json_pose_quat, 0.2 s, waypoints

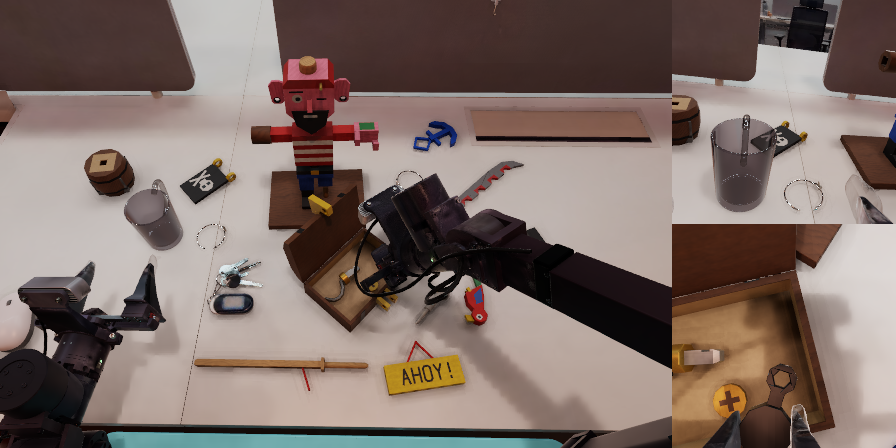R 310 -90 78, 40 29 -87, 58 -81 -1, 23. L 247 295 147, 100 -7 -6, -6 -99 16, 88. Camera -21 -14 690, 54 2 -84, 2 -100 -1
{"right": {"position": [0.310, -0.090, 0.078], "rotation": [0.080, -0.922, -0.294, -0.240], "gripper": 0.023}, "left": {"position": [0.247, 0.295, 0.147], "rotation": [0.078, 0.727, 0.032, 0.682], "gripper": 0.088}}

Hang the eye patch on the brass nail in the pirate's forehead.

{"right": {"position": [0.314, -0.088, 0.090], "rotation": [0.068, -0.914, -0.300, -0.265], "gripper": 0.000}}
